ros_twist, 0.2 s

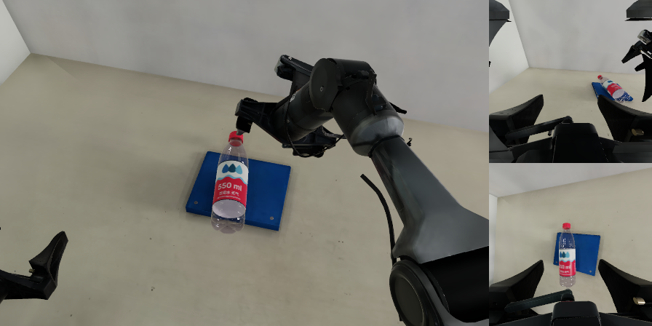R 448 17 182, 27 41 -87, 14 -91 -39, 99. L 174 306 191, 96 6 -27, 7 -100 4, 99. Camera 18 -54 691, 58 16 -80, 26 -97 0

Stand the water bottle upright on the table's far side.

right_twist: {linear: {x: 0.004, y: 0.077, z: -0.126}, angular: {x: -0.02, y: 0.21, z: 0.03}}
right_gripper: {position: 0.099}
left_twist: {linear: {x: 0.000, y: 0.000, z: 0.000}, angular: {x: 0.00, y: 0.00, z: 0.00}}
left_gripper: {position: 0.099}
